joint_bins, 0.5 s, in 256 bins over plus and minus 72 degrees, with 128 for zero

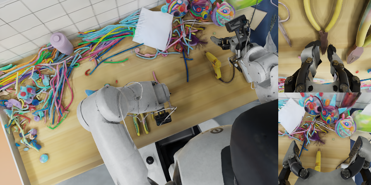R joints -89 -74 91 -128 -75 1 63, 459 -244 227, 82 12 -56, 15 -99 2, 120. L joints -11 -81 55 -98 96 -33 -2, 296 110 17, 0 0 -100, -1 100 0, 14. Camera 229 192 1218, 10 -3 -99, -31 -95 0

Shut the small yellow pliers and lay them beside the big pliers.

128 128 128 128 128 128 128 255 128 128 128 128 128 128 128 68
